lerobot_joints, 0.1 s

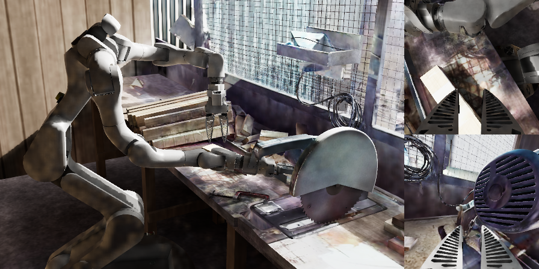R joints -42 5 -14 -71 -9 -1 -30, 739 -192 91, 96 -26 -11, -24 -96 17, 40. L joints -18 54 72 -121 -9 56 -76, 447 87 134, -2 -28 -96, -99 13 -2, 52. Camera 116 -1760 842, 13 93 -34, 99 -14 0
{"right_j1.pos": -41.7, "right_j2.pos": 5.2, "right_j3.pos": -14.2, "right_j4.pos": -71.3, "right_j5.pos": -8.6, "right_j6.pos": -1.1, "right_j7.pos": -30.2, "right_grip.pos": 34, "left_j1.pos": -17.7, "left_j2.pos": 54.1, "left_j3.pos": 72.1, "left_j4.pos": -120.7, "left_j5.pos": -8.7, "left_j6.pos": 55.9, "left_j7.pos": -75.8, "left_grip.pos": 44}

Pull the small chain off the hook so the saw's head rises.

{"right_j1.pos": -40.1, "right_j2.pos": 5.0, "right_j3.pos": -13.8, "right_j4.pos": -69.2, "right_j5.pos": -8.1, "right_j6.pos": -0.1, "right_j7.pos": -29.7, "right_grip.pos": 34, "left_j1.pos": -24.3, "left_j2.pos": 52.3, "left_j3.pos": 78.9, "left_j4.pos": -118.8, "left_j5.pos": -12.4, "left_j6.pos": 54.1, "left_j7.pos": -73.2, "left_grip.pos": 43}
